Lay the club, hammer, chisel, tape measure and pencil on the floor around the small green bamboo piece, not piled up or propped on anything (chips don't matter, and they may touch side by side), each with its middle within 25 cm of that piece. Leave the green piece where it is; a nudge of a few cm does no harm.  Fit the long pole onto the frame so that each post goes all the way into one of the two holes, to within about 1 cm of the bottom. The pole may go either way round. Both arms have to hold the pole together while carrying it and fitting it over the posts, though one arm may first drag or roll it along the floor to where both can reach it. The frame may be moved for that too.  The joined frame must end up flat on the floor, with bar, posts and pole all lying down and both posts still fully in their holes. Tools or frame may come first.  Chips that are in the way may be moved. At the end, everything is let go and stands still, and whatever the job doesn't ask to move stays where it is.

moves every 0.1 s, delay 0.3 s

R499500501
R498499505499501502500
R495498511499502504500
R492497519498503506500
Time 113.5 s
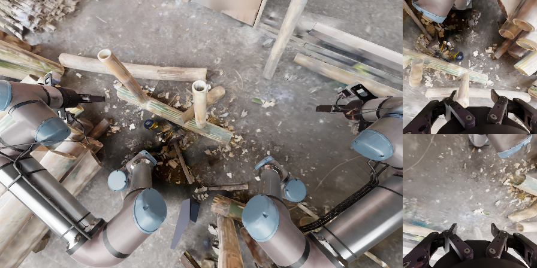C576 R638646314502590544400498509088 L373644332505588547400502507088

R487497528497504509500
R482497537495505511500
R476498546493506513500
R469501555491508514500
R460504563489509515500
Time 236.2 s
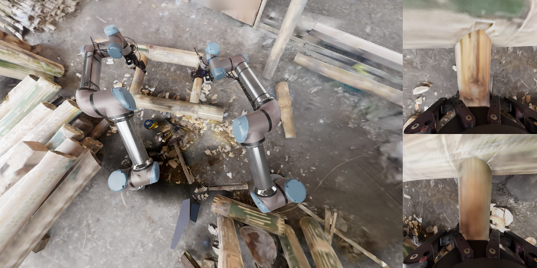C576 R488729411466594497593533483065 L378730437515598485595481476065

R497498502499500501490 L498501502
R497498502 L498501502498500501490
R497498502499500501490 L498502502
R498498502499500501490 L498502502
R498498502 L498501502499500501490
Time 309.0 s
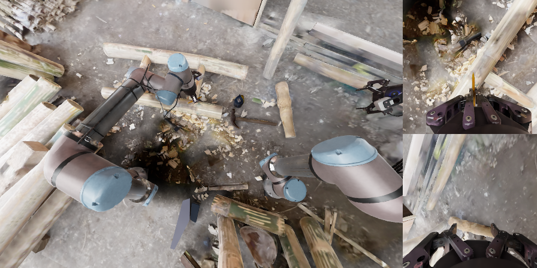C576 R695664335485593532506533406088 L490688354517598504466502594007

L628522528512532497494
L604520520510526497494
L617527513511529497494
L624534504512531497494
L600529501510525498494
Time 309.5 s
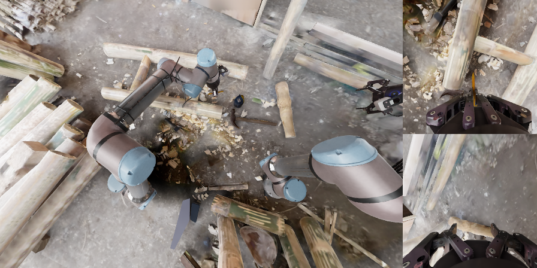C576 R695664335485593532506533406088 L528691366523597510500490599007

L608535493511527497494
L610539485511528497494
L614544477512529497494
L612547470512529497494
L603547466511527497494
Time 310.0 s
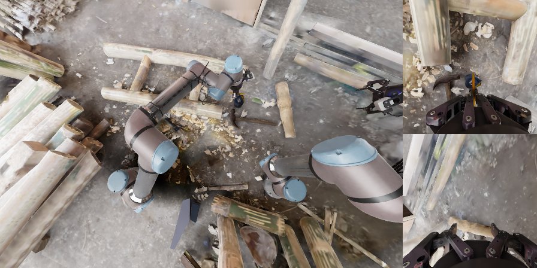C576 R695664335485593532506533406088 L560700367530595513527478594007

L588543465510523497494
L570537469508519497494
L550528475506514498494
L531519484504509499494
L518512490502505500494
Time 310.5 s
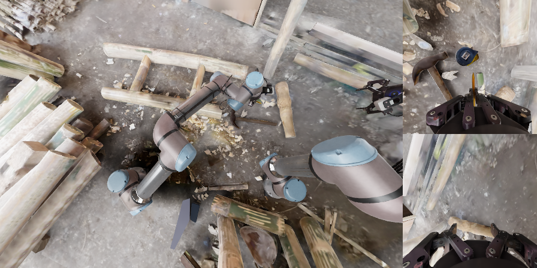C576 R695664335485593532506533406088 L589711359537592515549468581007

L509508495
L504505498
L501504499
L500504500
L500503500
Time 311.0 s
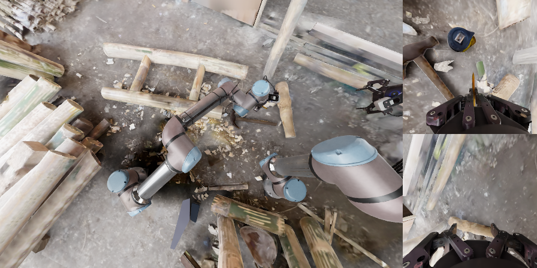C576 R695664335485593532506533406088 L599716354539591515555464575007

L500503500
hold
hold
hold
hold
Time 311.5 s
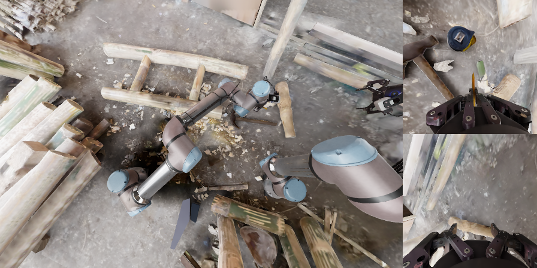C576 R695664335485593532506533406088 L599717354539591515556464575007

hold
L500522501
L500566501499500502494
L499589500498500503494
L499579500498500503494
L499557499
L499533499
L499517499
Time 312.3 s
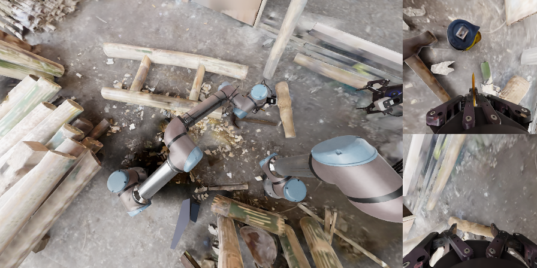C576 R695664335485593532506533406088 L599731354538592514556466575007

L500509499
L500504500
hold
hold
L500498500
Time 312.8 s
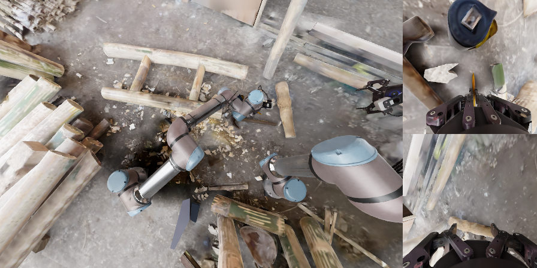C576 R695664335485593532506533406088 L599740354536592513557467575007

L500498500
L500499500
hold
L500501500
hold
L500502500
L500503500
L500504500
L500504500
L500505500
L499505500
L499506500
L499506500
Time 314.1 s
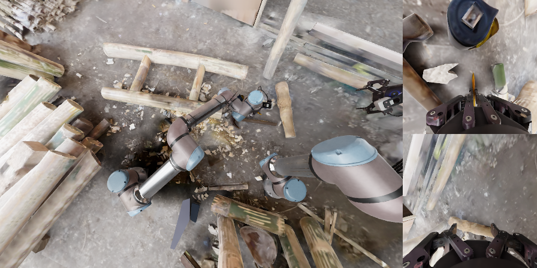C576 R695664335485593532506533406088 L599740354537592513557467575007

L499506500
L499507500
L499507500
L499507500
L500500500
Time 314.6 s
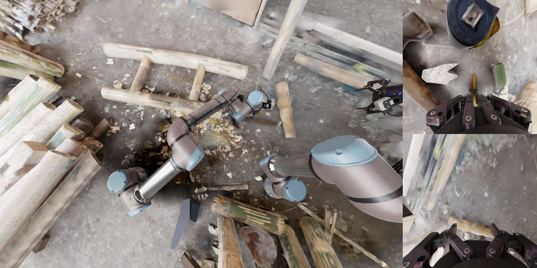C576 R695664335485593532506533406088 L599741354537592513557466575007

hold
hold
L500498500
hold
hold
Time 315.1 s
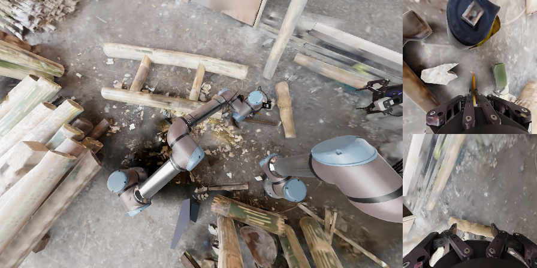C576 R695664335485593532506533406088 L599741354537592513557467575007

hold
hold
L500498500501500499518
L500498500501500499518
L500498500501500499518
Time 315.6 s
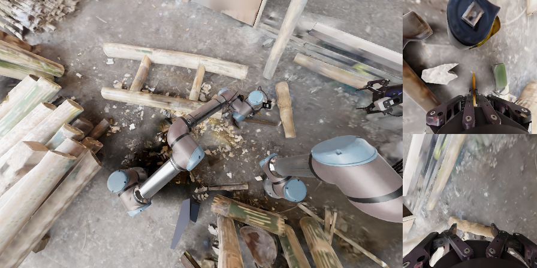C576 R695664335485593532506533406088 L599741354536592513557467575007

L500496500500500500518
L499496499500500500508
L499496499
L498473499
L497450498
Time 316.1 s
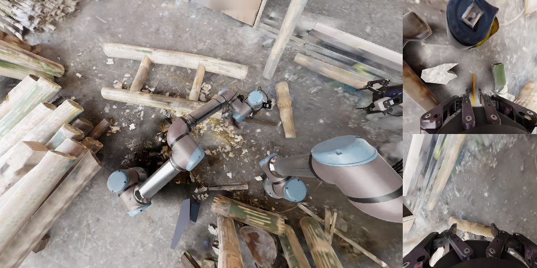C576 R695664335485593532506533406088 L599741354537592514557466575025

L489430494
L481418489
L482433490500500500506
L475433487500500500506
L470431486500500500506
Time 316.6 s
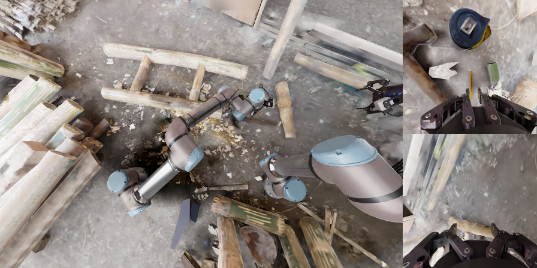C576 R695664335485593532506533406088 L598732353537592514557466575024

L465424483500500500509
L462418481
L470436485500500500505
L469434484500500500505
L468432483
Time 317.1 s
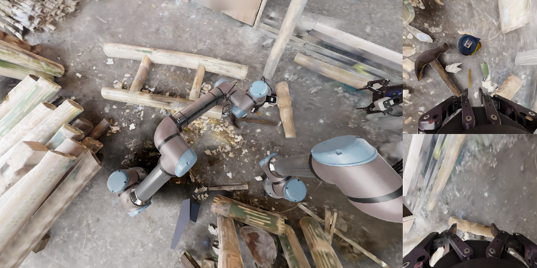C576 R695664335485593532506533406088 L590708348537592514557466575030

L474446487
L481460491
L488477495
L494488498
L497494500
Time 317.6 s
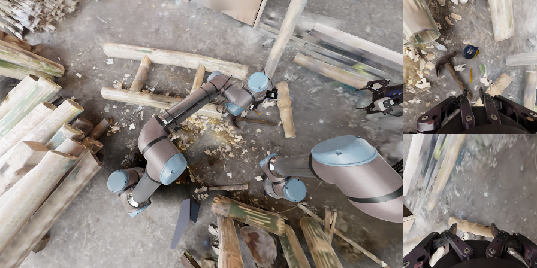C576 R695664335485593532506533406088 L581689343537592514557466575035

L498496501
L499498501
hold
hold
hold
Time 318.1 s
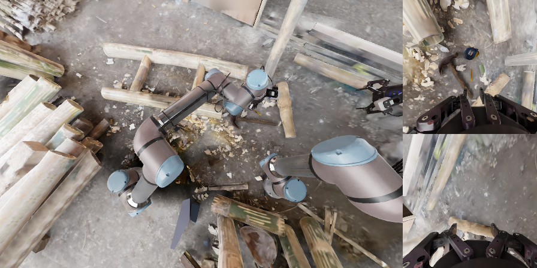C576 R695664335485593532506533406088 L579686343537592514557466575035

hold
L496500502
L484501509500500501500
L463501518500500503500
L438503528501499506500
L411505535501499508500
L385507539501499511500
L404507530500499509500
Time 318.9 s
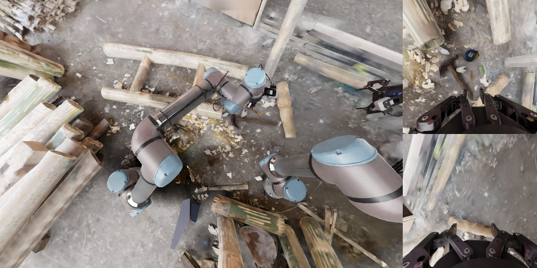C576 R695664335485593532506533406088 L576686345536592514557467575035

L387510527500499510500
L370514521499500511500
L393512515499500509500
L374516508498500510500
L361521497497500511500
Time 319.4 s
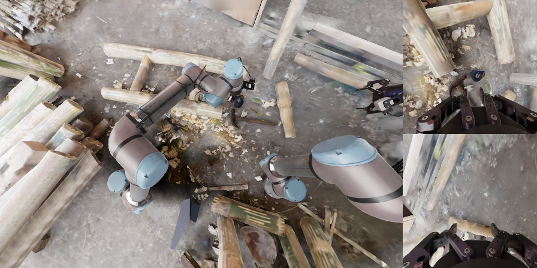C576 R695664335485593532506533406088 L547688355527595515559472575035

L387519494497500509500
L373524484496500510500
L366529472495500511500
L392525474496500509500
L385530463495500509500
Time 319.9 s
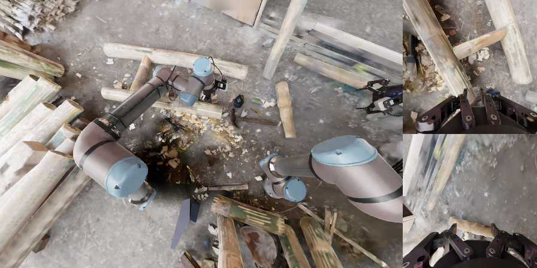C576 R695664335485593532506533406088 L506693358516598512562480576035

L385534454494501509500
L410528461495501507500
L409531454494501506500
L415532450494501506500
L419533447494501505500
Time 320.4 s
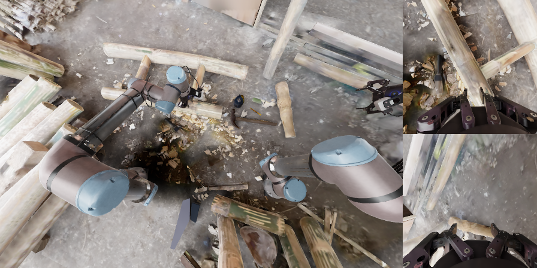C576 R695664335485593532506533406088 L474700350508599508563489576035

L430531450494500505500
L447525460495500504500
L466517472497500503500
L480510483
L490506491
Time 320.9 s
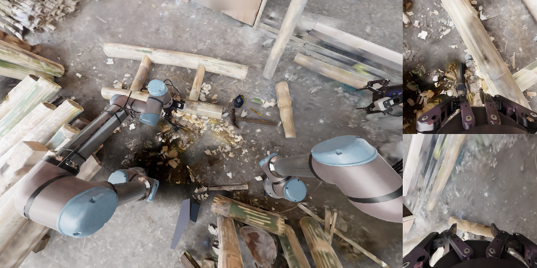C576 R695664335485593532506533406088 L447710334501600501565498576035

L495503495
L497502497
L498502498
L499502499
hold
